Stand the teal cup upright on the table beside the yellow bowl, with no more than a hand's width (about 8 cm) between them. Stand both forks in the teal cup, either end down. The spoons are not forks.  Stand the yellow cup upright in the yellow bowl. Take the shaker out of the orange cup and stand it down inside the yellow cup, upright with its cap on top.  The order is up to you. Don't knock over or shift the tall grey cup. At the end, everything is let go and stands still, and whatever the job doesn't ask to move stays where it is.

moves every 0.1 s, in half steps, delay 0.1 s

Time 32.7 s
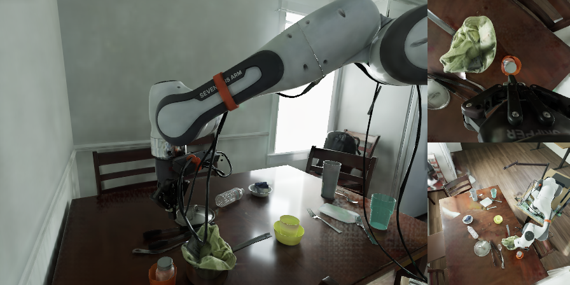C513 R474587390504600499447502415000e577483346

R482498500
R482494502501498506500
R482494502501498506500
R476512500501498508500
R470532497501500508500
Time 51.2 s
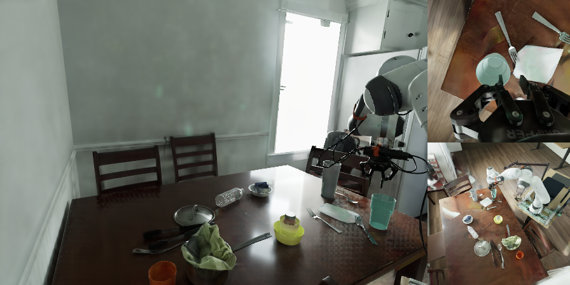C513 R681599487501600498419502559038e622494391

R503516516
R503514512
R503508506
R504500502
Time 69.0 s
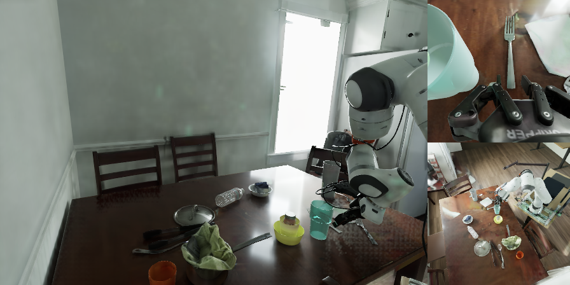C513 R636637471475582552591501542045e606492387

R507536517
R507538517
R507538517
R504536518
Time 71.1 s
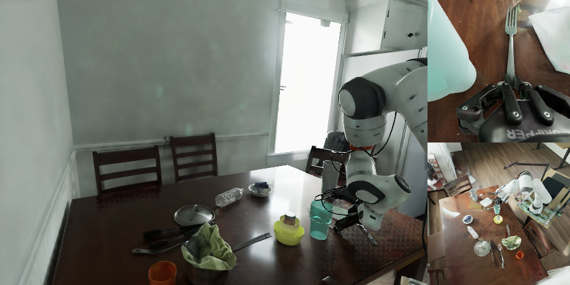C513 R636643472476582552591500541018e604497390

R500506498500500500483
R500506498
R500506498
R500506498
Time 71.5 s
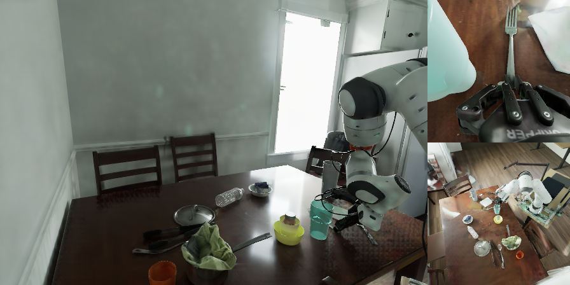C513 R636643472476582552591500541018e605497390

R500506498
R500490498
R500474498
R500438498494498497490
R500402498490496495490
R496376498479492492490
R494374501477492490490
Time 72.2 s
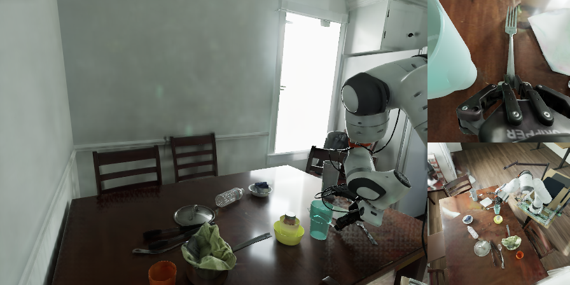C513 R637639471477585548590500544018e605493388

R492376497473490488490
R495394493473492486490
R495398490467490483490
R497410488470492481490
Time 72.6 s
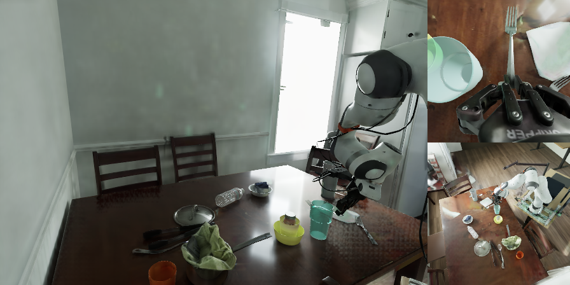C513 R636623472480592534586500551018e607484378

R493398489464490479490
R493412485468492481490
R493388487458488474490
R495364492451484466490
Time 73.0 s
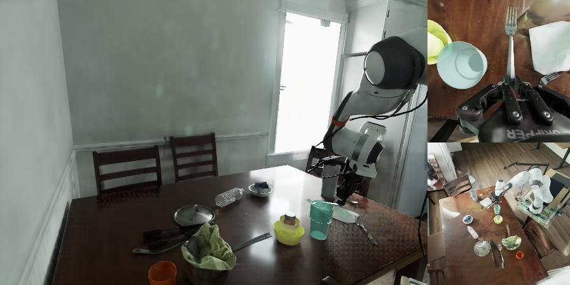C513 R635611470489598516582500558018e606479370

R495340493444482457490
R494324497444480449490
R494320497445478441490
R494322495445478435490
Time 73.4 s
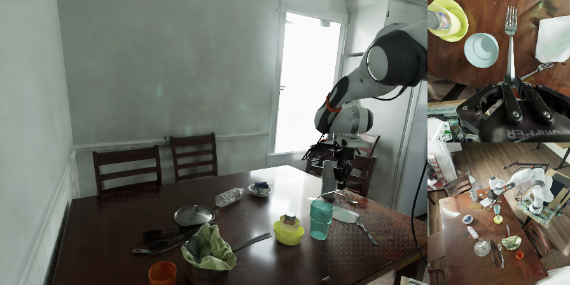C513 R631591466505599489573505568018e603478366

R490326495448476429490
R486332497451476423490
R474354494456478426490
R464372493462480430490
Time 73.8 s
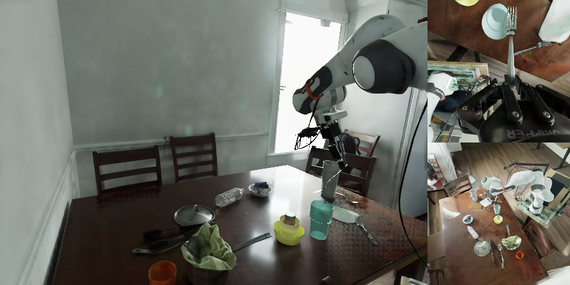C513 R628570463529590468564506576018e597481368

R461416491473482441490
R461448491480486452490
R470496493487490463490
R480526494490494471490
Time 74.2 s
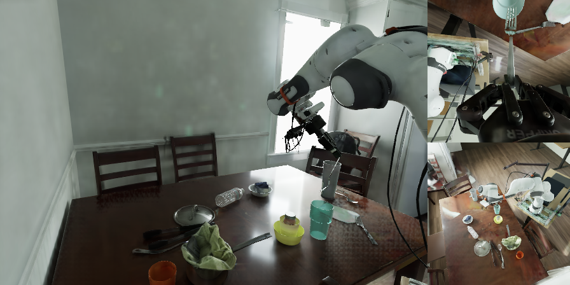C513 R619558459556572459556504583018e586488371

R494534499496498478490
R504532502500500482490
R508516505503502486490
R507502511507502489490
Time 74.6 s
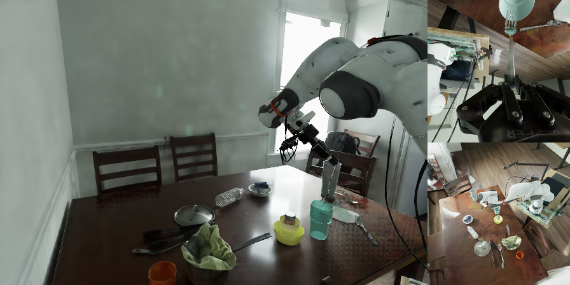C513 R617565457561565456554505584018e581492372

R505492512509500491490
R503488514509500493490
R503488514509500493490
R503488514509500493490
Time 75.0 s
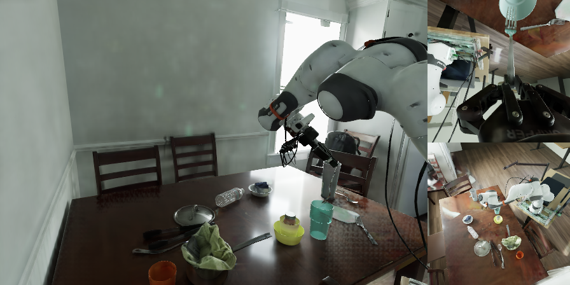C513 R617566456562564455555505584018e580493372

R503488512507500493490
R501488508505500494490
R499490506
R498494504
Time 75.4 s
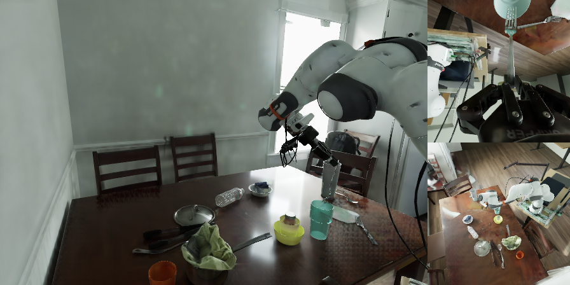C513 R618565458564564457555501583018e580493372

R498496502
hold
hold
hold
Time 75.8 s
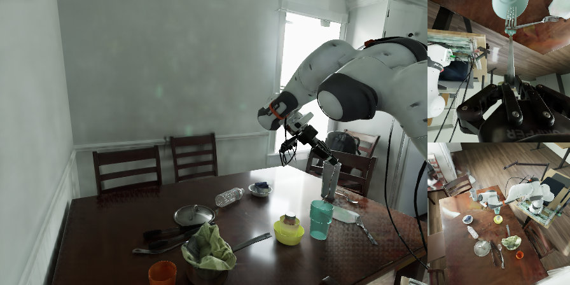C513 R618565458564564458555500584018e580493372

hold
R500518498
R502534498
R502566498
R504596500
R506618501
R506630499
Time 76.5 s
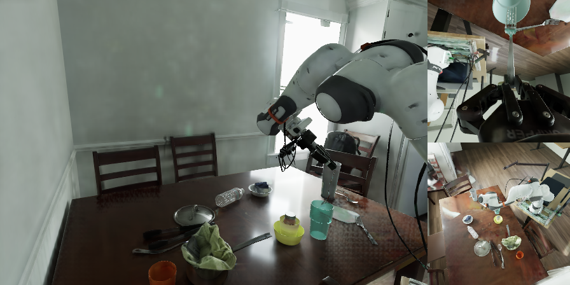C513 R617569458565563458554500584018e580494373

R506630499
R504626498
R504606498
R504590498
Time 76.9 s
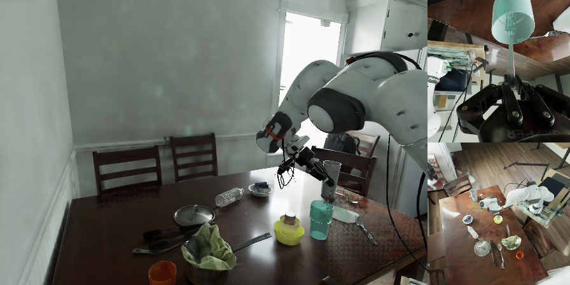C513 R617588458566562458554500584018e576500376

R502572498502504504490
R502564498503504506490
R502546498503504506490
R502532498501504506490
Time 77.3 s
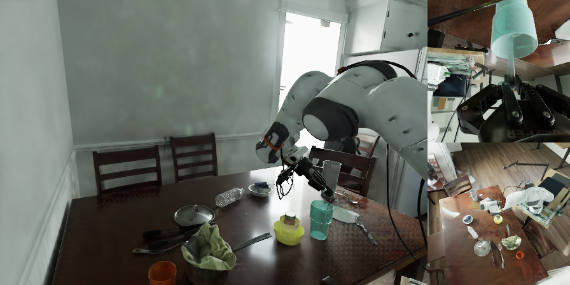C513 R617597458566562458553500585018e574504378

R502522496502504504490
R502518498502504504490
R502518498502504504521
R502518498502504504521
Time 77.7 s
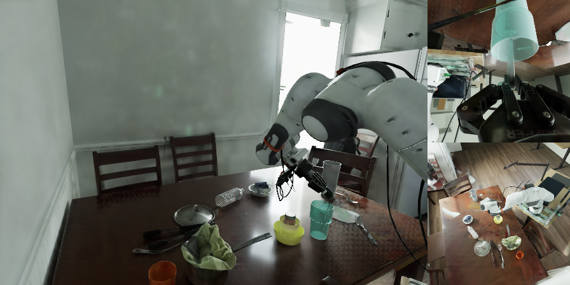C513 R618599458566563458554500584018e574505379

R502516498502504504521
R504512498500502502512
R502508498
hold
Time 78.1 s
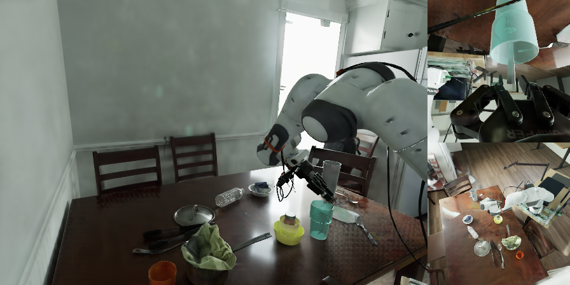C513 R618601458564564457555500584039e574505379

hold
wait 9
R492482505
R485468511
R479444516502502502500
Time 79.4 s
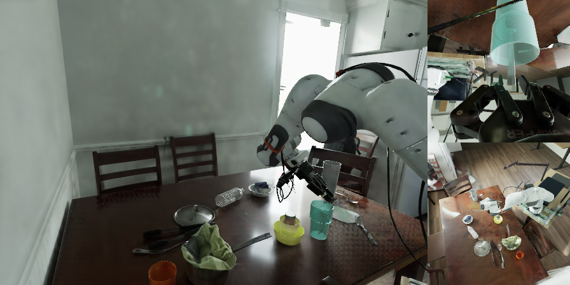C513 R618601458564564458555500584039e574505379

R474420518
R505406508505514510500
R536400499510522519500
R575416487521536532500
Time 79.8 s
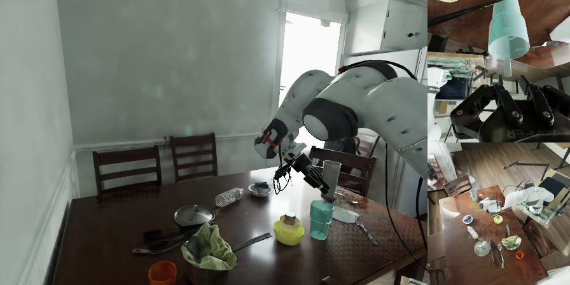C513 R616593462563566459556498583039e576503379

R599434475528548543500
R614466462538556549500
R616492458546558550500
R609522453552560549500
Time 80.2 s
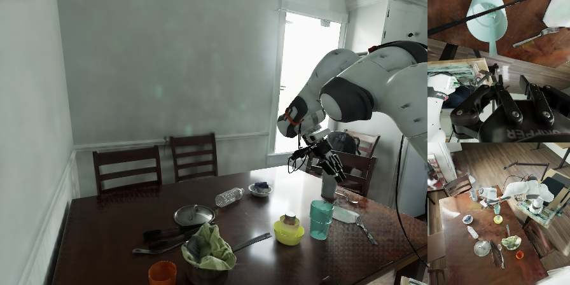C513 R632584462542581459573497568039e587492377

R597542450554560545500
R580566453557560541500
R568580456559560535500
R554596461561558532505
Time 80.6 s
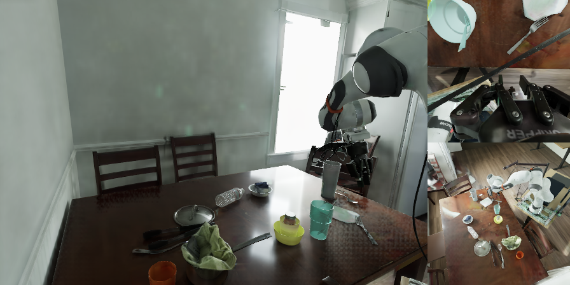C513 R651589459515596476590497543039e601481370

R545604466562558526505
R533612471564558522506
R528616474565560516500
R517604485557548509500
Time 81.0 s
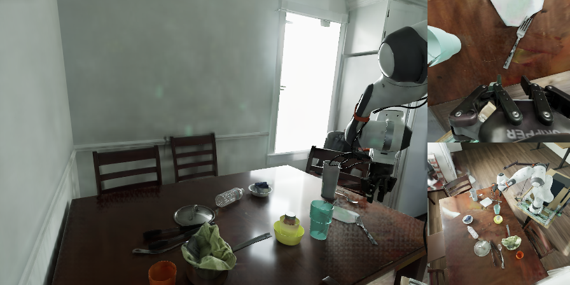C513 R660605456501600507599498513044e610476365

R518584483542538502500
R517564493534530499500
R518558496528524496500
R516544499520516496500
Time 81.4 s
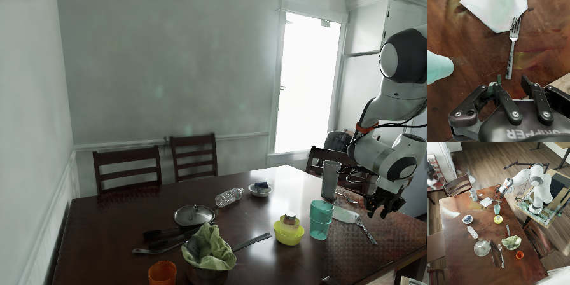C513 R661618454502595531600501490044e613477369

R518558502515514493500
R517548512510508495500
R519570518513508493500
R518570520509504493500
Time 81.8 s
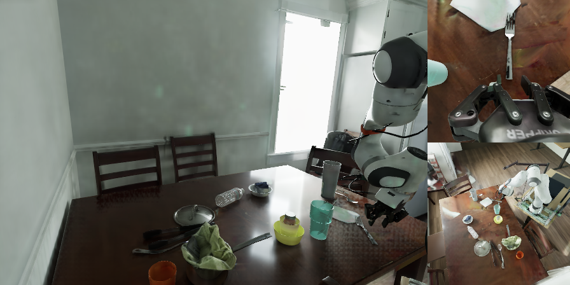C513 R662624451505592538598502482044e613480374

R516570520507502495500
R512552521
R510532523
R508516525
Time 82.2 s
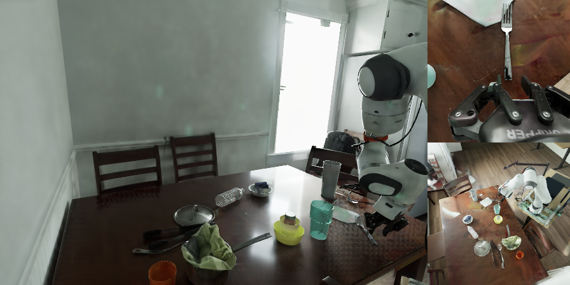C513 R664633451509591540598500478044e610486382

R504506524
R502502522504496500500
R500502518
R503504514
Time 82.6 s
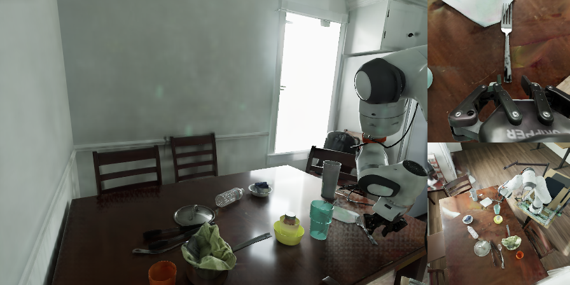C513 R664634452509591540598499479044e610488383

R503504508
R502504504
hold
hold
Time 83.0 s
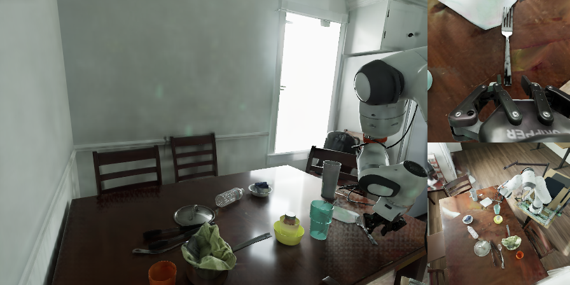C513 R664635454509591541598500480044e610489384

hold
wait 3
R500504500
R502510502
R502514504
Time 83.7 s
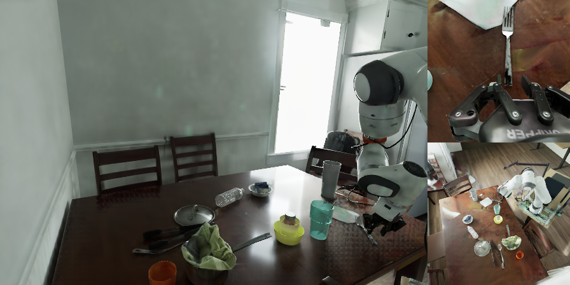C513 R664635454509591541598500480044e610489385

R501518506
R503520508500498500500
R503520508
R503520506
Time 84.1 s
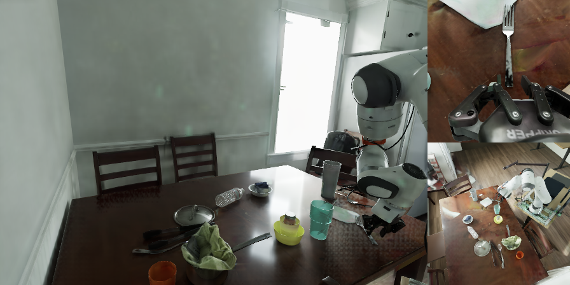C513 R664637454508591542598500480044e609490386

R505522507
R505520507
R505520507
R504520504
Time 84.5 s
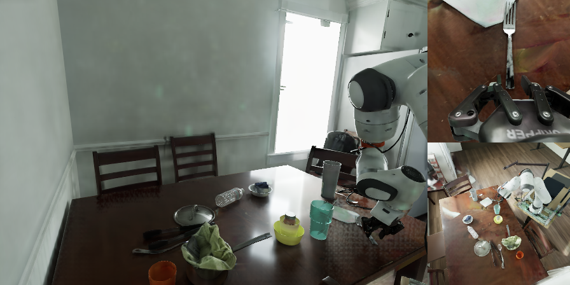C513 R664639455508591542598500480044e609493388

R504520504
R504520502
R504522502
R504520502
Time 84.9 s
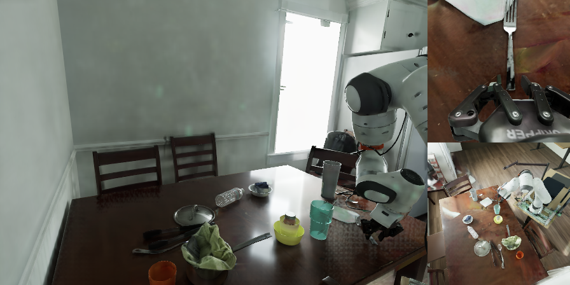C513 R664642455508591542598500480044e608495390

R504520502
R502522502
R502520502
R500500500
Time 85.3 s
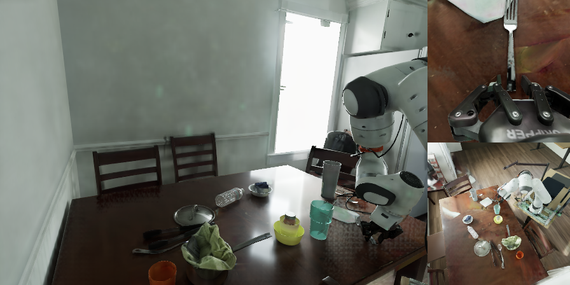C513 R664644455508591542598500480045e607496391

hold
hold
hold
R500502498500500500460
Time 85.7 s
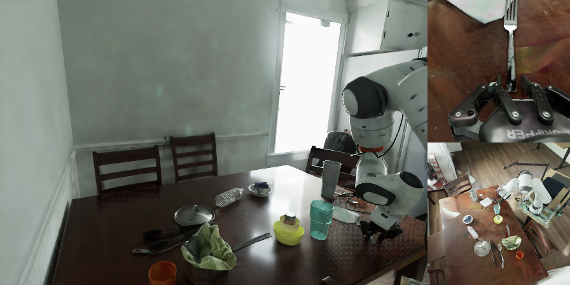C513 R664644456508590542598500480045e607496391

R500504498500500500460
R500504498500500500460
R501506494498500500469
R501506492498500500479
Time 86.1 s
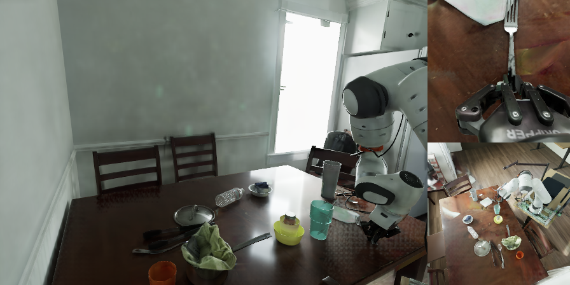C513 R664643456508590543598501480019e607496391

R501506492498500500484
R501506492498500500484
R501506492498500500484
R501506492
R501506492
R501506492
R501506492
R501492492
R501476492
R499442492494498501490
R499406494492494501490
R492388497488492505490
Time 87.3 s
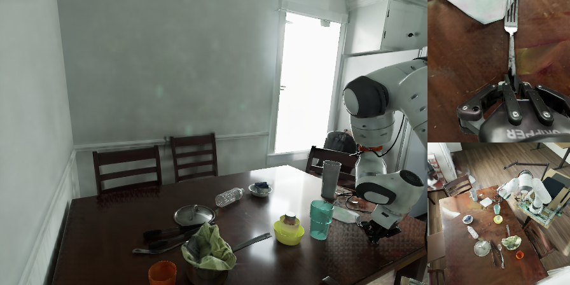C513 R665643456508591540598499482016e608495390

R484380503486488505490
R480396500490490505490
R478396502487488507490
R479402492481486506490
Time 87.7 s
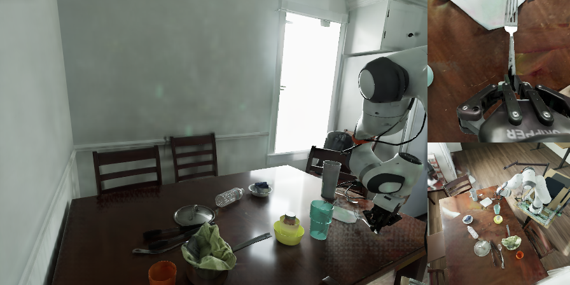C513 R665631457505595532599498490016e612487382

R472392494473480506490
R469402487473482506490
R461384489463476505490
R453372488454468502490
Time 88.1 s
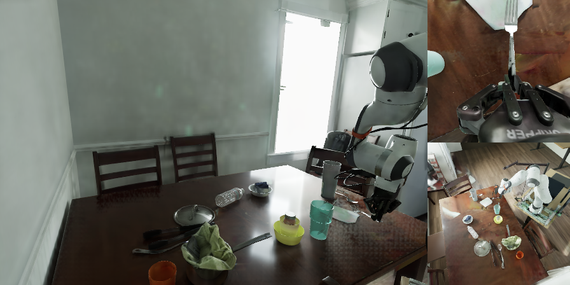C513 R664620457502598518600498502016e613480374

R450354496446460499490
R449342508442458493490
R449340514443456487490e466506499
R448346516442454479490
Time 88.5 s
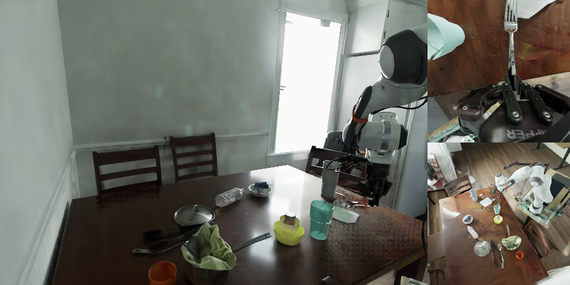C513 R656602454500599489597502525016e611477368

R446352517442452471490
R444362519443450463490
R440370525443448459490
R429376528446446455490
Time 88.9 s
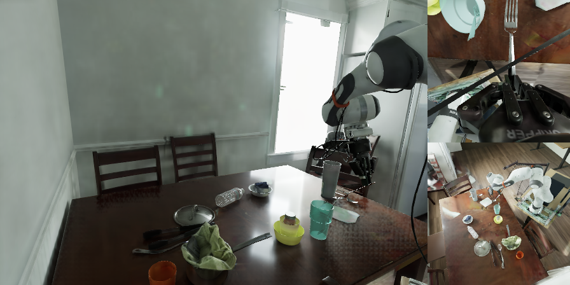C513 R646582454516591463588504547016e605480370

R423380531448446451490
R413390532450446447490
R405396534455446446490
R399420535462452451490
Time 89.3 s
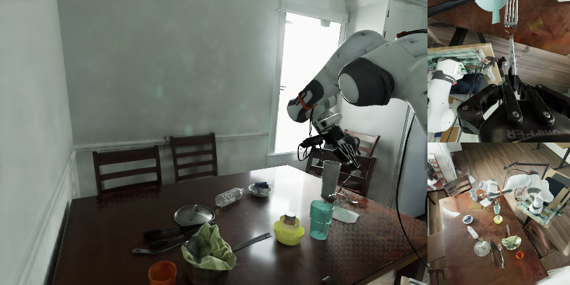C513 R633568455545573449573503568016e593488376

R395442535470458455490
R413480532481472468490
R433508528488480477490
R464518525495490486490
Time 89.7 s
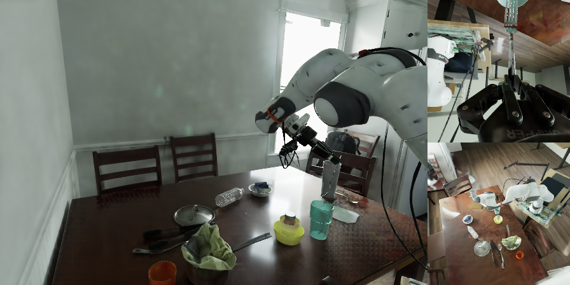C513 R617564457568554450558503581016e581498378

R486516519499494490490
R495500516501498494490
R495486514
R495478516
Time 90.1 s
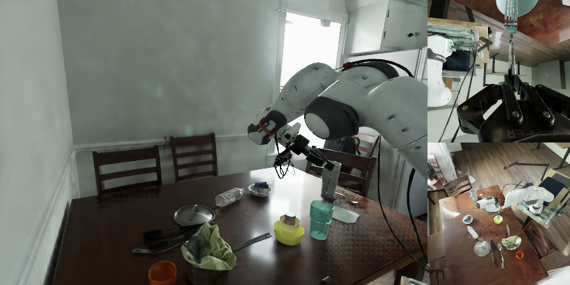C513 R615570458572548450556502583016e577504381

R493476515
R491476513
R491478511
R491480507
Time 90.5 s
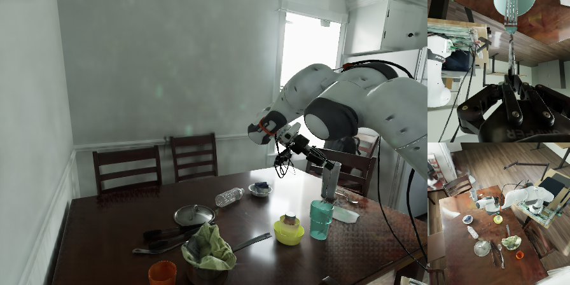C513 R615569459572549450556502583016e577504381

R494484503
R498490500
R502494498
R504498498
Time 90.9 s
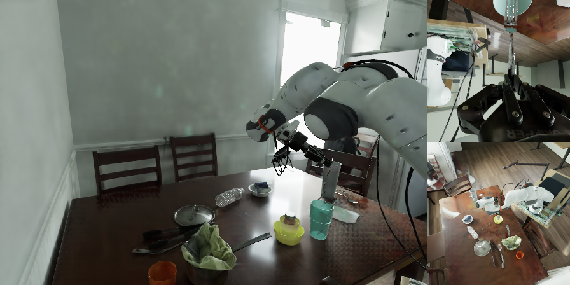C513 R614567460572550451556501583016e577504381

R504498498
hold
hold
hold
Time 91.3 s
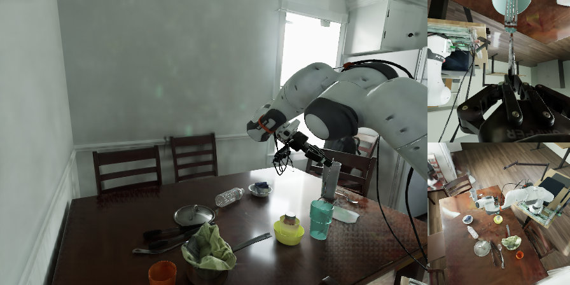C513 R614567461572549451556501583016e577504381

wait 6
R500502496
R500502496
hold
hold
hold
hold
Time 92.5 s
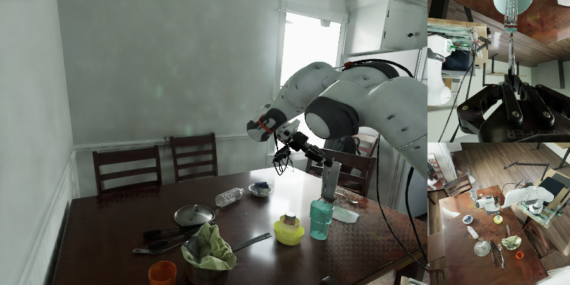C513 R614567460572549451556502583017e577504381

hold
R500518504
R501534506
R501566508
R503592512
R503614514
R503626514
